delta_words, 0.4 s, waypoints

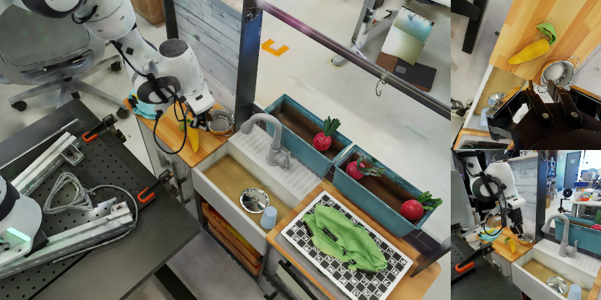R -65 954 741, 19 98 7, 26 -12 96, 33. Camera 1044, -1 83 56, 100 1 0

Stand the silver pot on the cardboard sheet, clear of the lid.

R right 4 down 1 away 20 tipaway 1 cw 3 close 1
